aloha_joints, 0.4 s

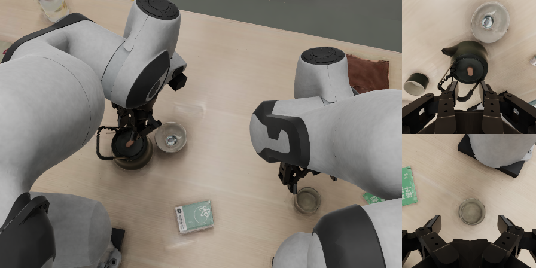R joints -10 -14 25 -168 0 130 119, 216 -220 91, -40 -19 -90, -48 88 2, 85. L joints 7 -21 -29 -163 -5 124 -23, 256 178 141, -29 21 -93, -61 -79 1, 33. Camera -57 -27 1050, 33 6 -94, 17 -99 0
[0.117, -0.361, -0.502, -2.838, -0.081, 2.163, -0.402, 0.38, -0.172, -0.238, 0.442, -2.927, 0.002, 2.265, 2.084, 1.00]

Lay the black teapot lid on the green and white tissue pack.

[0.139, -0.308, -0.525, -2.851, -0.073, 2.208, -0.475, 0.38, -0.186, -0.189, 0.460, -2.945, 0.003, 2.308, 2.179, 1.00]
